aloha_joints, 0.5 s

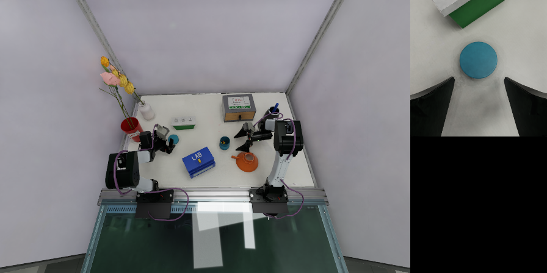R joints -2 117 65 -59 -77 -106, 299 -157 61, -5 98 -21, -99 -3 10, 86. L joints 6 84 21 25 32 22, 320 264 37, 72 -45 -52, -53 -85 0, 86. Camera -170 0 962, 50 3 -87, 0 -100 -3
[0.109, 1.458, 0.364, 0.432, 0.555, 0.391, 1.00, -0.030, 2.045, 1.132, -1.023, -1.345, -1.844, 0.99]

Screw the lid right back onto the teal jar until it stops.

[0.109, 1.454, 0.360, 0.450, 0.556, 0.392, 1.00, -0.029, 2.033, 1.129, -0.982, -1.329, -1.817, 1.00]
